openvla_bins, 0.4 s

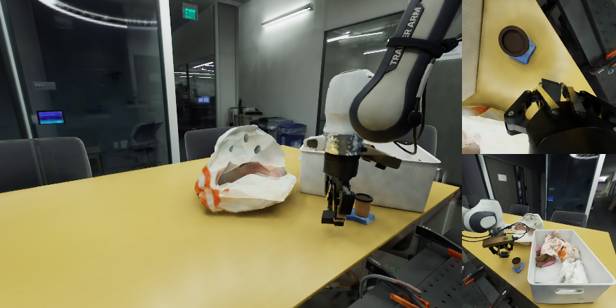R 262 158 570, 1 97 24, -11 24 -96, 46. Camera 341, -1 -97 -25

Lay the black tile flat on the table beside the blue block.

128 137 130 128 128 128 18
